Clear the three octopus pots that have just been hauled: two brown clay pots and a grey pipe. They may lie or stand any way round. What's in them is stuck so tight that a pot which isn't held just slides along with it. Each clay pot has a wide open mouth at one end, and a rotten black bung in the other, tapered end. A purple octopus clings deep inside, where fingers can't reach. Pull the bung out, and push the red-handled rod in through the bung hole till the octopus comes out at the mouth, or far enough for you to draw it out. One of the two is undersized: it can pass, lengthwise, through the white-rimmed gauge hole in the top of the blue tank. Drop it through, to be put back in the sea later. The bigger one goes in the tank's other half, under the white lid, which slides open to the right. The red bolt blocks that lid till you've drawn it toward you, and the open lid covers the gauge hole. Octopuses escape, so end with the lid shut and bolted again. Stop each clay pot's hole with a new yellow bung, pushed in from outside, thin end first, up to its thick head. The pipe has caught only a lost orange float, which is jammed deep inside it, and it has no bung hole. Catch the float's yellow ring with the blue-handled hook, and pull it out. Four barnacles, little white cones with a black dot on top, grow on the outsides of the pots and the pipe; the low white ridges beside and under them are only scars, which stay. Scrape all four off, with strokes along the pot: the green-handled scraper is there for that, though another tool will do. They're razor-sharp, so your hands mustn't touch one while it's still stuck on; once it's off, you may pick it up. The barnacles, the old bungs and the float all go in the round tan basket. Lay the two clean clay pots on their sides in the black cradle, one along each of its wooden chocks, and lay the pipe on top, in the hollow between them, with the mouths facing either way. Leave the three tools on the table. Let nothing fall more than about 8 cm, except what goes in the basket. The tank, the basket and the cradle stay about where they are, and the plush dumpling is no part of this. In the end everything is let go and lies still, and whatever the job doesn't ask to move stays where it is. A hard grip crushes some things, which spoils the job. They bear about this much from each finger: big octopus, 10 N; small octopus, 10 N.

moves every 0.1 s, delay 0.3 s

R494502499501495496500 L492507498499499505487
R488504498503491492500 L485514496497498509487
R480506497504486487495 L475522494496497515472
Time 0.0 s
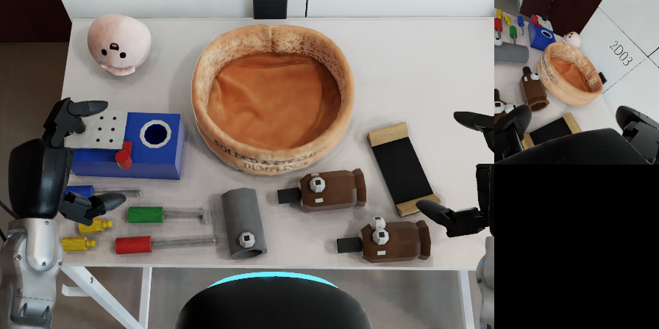C566 R553675329426533558534444576095e562676247 L457675332575547545488442581095e437673253

R476506497505483485495 L470524493495496518478
R475505496505482484494 L467525492495496520466
R475505496504481484495 L467525492495496520475
R475504496504482484493 L467527493495496519478
R476503496504483485495 L468530493495496519487
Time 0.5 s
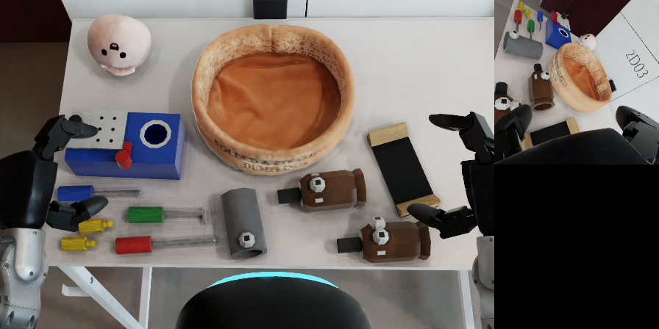C566 R547677328423542548514437576093e564675248 L449682329565561544494446584068e435671251

R483503497503488489500 L477524494496497514494
R483502497503487489495 L479524494496497512500
R481502497504485487495 L479526495496497512500
R477502496505482485493 L483520496497498510500
R477503496505482484495 L491509498499500506500
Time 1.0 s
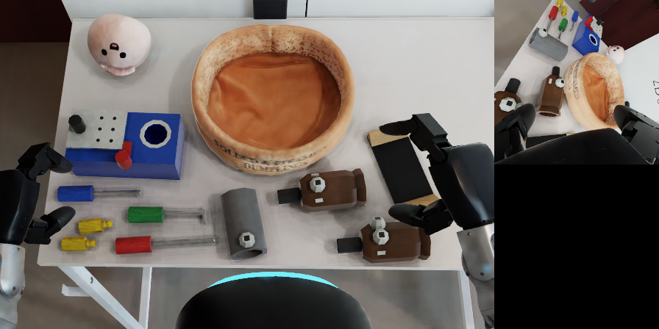C566 R538678327423556533482433572087e567672253 L438693327546578543503451587042e432668250

R477503496504482484494 L496501500
R477503496504482484495 L496499500
R477504496504483484493 L496499501
R478505496505483484495 L497498501
R478505496505483484493 L497499501
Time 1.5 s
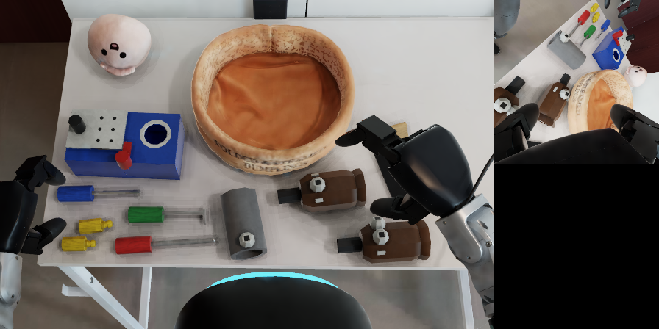C566 R528678325431570518450436559081e568670259 L434699325539582541505454588042e432668251

R479506497504482483495 L498499500
R478507497504483484493
R478508497504483484495
R478510496504483484495
R478510497504483484500
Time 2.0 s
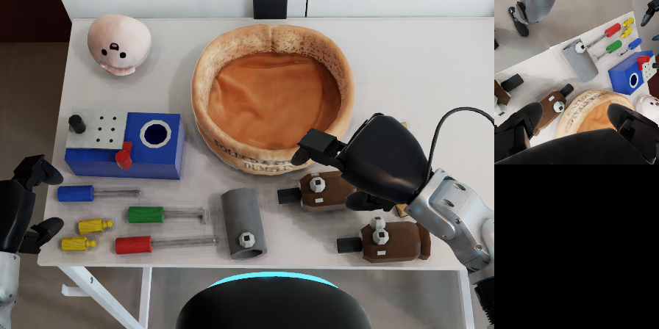C566 R518680324447584507423448537073e567667268 L433699326538583541506453588042e432668251

R478512497504483484500
R478513497505483484500
R479516498505483484500
R479517498504483484500
R481517498504485485500
